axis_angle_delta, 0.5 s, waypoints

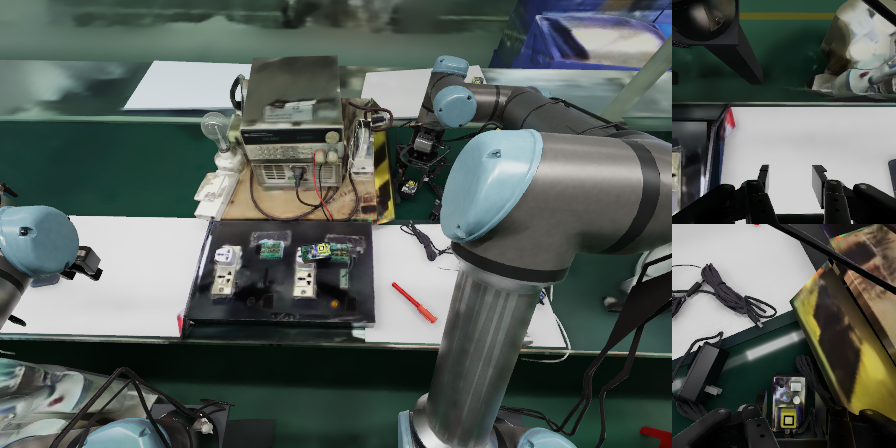R 653 -211 64, -26 12 -96, 40 92 0, 51. L 290 488 207, 0 1 -100, 1 100 1, 46. Camera 73 -3 755, 53 1 -85, 2 -100 0

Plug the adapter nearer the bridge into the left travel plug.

right position: -1.0 0.6 -3.7; rotation: 0.35 0.19 -0.92 1.2; gripper: 5.0
left rotation: 0.62 -0.62 -0.48 0.1; gripper: 4.5
